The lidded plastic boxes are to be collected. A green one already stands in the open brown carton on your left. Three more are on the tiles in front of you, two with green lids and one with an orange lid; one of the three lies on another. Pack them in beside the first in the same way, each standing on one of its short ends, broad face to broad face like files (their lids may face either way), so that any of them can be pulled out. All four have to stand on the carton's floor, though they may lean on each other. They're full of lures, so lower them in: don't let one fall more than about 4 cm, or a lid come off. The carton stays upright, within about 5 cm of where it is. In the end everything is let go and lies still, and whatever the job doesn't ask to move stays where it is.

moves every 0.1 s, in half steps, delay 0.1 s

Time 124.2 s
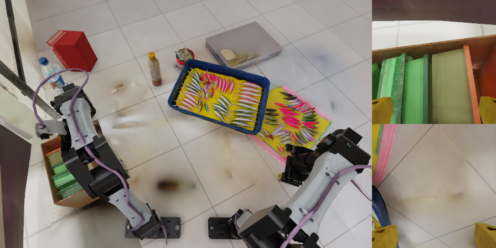C563 R580670297485596523469518407070 L396669313434566463460511591077

R500500500500500500508 L566446495510530506508
L547454504513524506500
R500500500500500500516 L539464505513520506511
R500500500500500500516 L534476501512516505511
R500500500500500500509 L535480499510514504506
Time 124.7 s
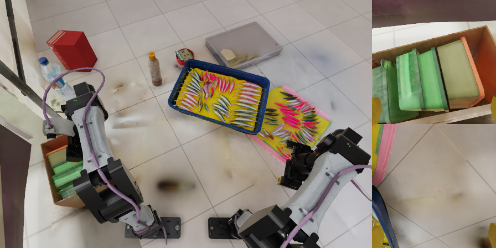C563 R580670297485596523469518407094 L406663310428565475474508596094

L531478501512514505500
L526480501512512505500
L523482502510510504500
L519482503510508504500
L519484503510508504500
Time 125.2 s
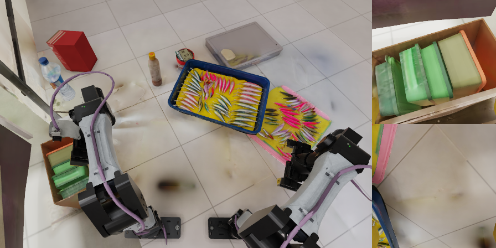C563 R580670297485596523469518407094 L410661309426564481480506598094

L520486502509508502500
L517484502509506502500
L513484504509504502500
L510486504509504502500
L509488502509504502500
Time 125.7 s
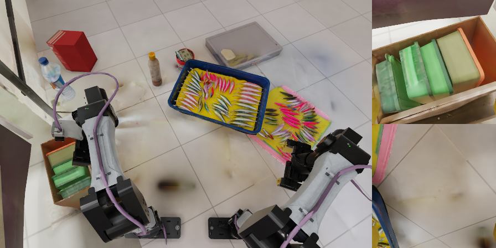C563 R580670297485596523469518407094 L412660309425564483482505598094

L509488502509502502500
L507488504509502502500
L506488505509502502500
L506488505509502502500
L506488505509502502500
L506488505509502502500
L506488505509502502500
L506488505507502501500
